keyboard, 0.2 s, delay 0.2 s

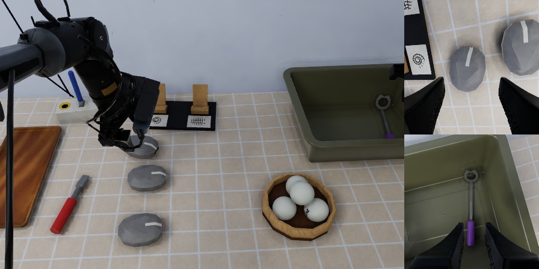R 388 399 485, 8 91 40, 98 0 -19, 27. L -143 455 452, 16 98 14, -15 16 -98, 61. Camera 525, -2 71 70, 100 2 0

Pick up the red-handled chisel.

L> a25 f1 s20 k3 q23 j1 x16
